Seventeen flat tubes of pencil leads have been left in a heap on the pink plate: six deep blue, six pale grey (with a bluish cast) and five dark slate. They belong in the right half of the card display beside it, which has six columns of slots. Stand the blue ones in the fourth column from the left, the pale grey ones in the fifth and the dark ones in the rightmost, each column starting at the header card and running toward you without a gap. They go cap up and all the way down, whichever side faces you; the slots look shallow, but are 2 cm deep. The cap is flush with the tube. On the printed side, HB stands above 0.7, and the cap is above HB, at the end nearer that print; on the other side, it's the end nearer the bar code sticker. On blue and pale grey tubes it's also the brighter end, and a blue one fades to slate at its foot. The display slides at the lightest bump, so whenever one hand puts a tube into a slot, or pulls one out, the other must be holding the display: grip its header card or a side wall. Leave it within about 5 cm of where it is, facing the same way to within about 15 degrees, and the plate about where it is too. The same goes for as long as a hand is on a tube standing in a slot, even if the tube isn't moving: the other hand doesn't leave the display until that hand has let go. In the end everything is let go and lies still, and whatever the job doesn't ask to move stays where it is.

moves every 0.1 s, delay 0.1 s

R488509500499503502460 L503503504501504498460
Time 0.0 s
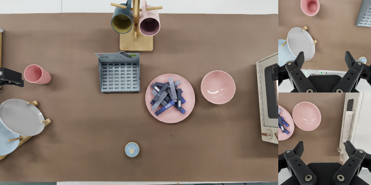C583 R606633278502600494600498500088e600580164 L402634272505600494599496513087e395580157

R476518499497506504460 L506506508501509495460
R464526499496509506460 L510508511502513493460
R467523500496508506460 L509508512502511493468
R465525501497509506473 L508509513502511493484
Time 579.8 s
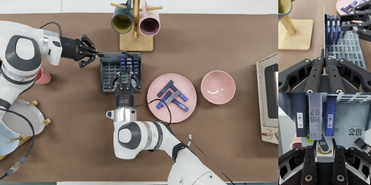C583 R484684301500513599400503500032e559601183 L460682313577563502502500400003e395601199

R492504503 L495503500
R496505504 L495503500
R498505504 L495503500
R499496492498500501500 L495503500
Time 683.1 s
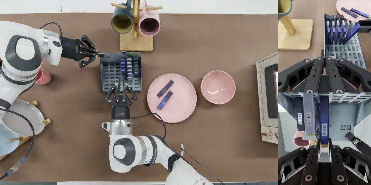C583 R480684290501507600400502501018e559600182 L460682313577564502502500400003e395601199

R507507499496496501490 L495503500
R507507499496496500490 L495503500
R507508499496496500490 L495503500
R507508498496496500490 L495503500
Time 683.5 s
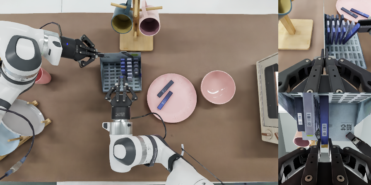C583 R481684290501508600400501501018e559600182 L460682313577564502502500400003e395601199

R507508498497496500490 L495503500
R507508498497496500490 L495503500
R507508498497496500490 L495503500
R506508498497496500490 L495503500
R506508498497496500490 L495503500
R506508498497496500490 L495503500
R506508498497496500490 L495503500
R506508498497496500490 L495503500
R506508498497496500490 L495503500
R506508498497496499490 L495503500
R506506495498496499490 L495503500
R505504492499496498490 L495503500
R505503491498497499490 L495503500
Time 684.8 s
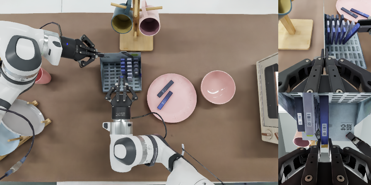C583 R481684290501507600400501501018e560600182 L460682313577564502502500400003e395601199

R504503490498497499490 L495503500
R504503490498497499490 L495503500
R504503490498497499490 L495503500
R500503492498498499490 L495503500
R497503493498498498490 L495503500
R496503494498498498490 L495503500
R496503494498498498490 L495503500
R495504495498498498490 L495503500
R498505495498498498490 L495503500
R501505496498498499490 L495503500
R504506497498498499490 L495503500
R505507497498498499490 L495503500
R505507498498498499490 L495503500
R505507498497498500490 L495503500
R506507499497498500490 L495503500
R506507500496497500490 L495503500
R506507499496497500490 L495503500
R506507499496498500490 L495503500
R506507499497498500490 L495503500
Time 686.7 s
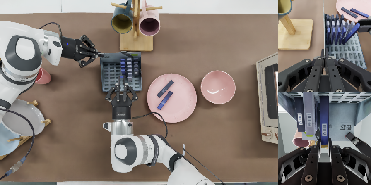C583 R481684290500508600400501500018e560600182 L460682313577564502502500400003e395601199

R506507498497498500490 L495503500
R506507498497498500490 L495503500
R506507498497498500490 L495503500
R506507498497498499490 L495503500
R506507498497498499490 L495503500
R506507498497498499490 L495503500
R506507498497498499490 L495503500
R506507498497498499490 L495503500
R506507498497498499490 L495503500
R506507498497498499490 L495503500
R504502499497498499490 L495503500
R501496500497498499490 L495503500
R501490500497498499490 L495503500
R501485499498498499490 L495503500
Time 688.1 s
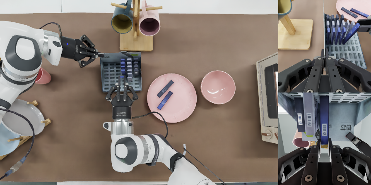C583 R481684290500509600400500500018e560599182 L460682313577564502502500400003e395601199

R501474497 L495503500
R501463495 L495503500
R501444489 L495503500
R503430483 L495503500
